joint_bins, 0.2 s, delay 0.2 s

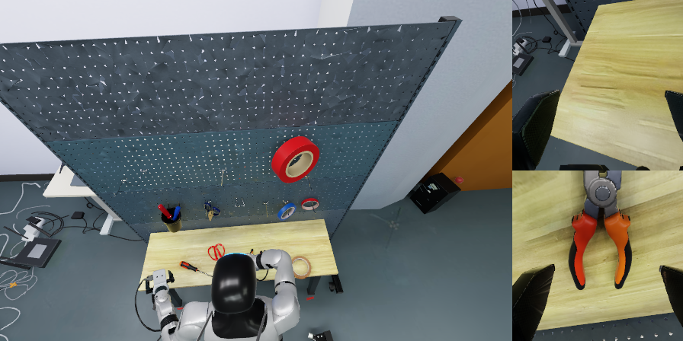R joints -84 -16 112 20 -18 18 47, 270 -25 50, 26 -8 -96, 29 96 1, 81. L joints 5 25 28 11 -10 8 -6, 205 405 88, 75 46 -48, 34 -89 -31, 82. Camera -91 -58 1198, 63 0 -77, -1 -100 -1

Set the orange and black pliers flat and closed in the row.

132 134 129 141 127 123 125 255 128 128 128 128 128 128 128 255
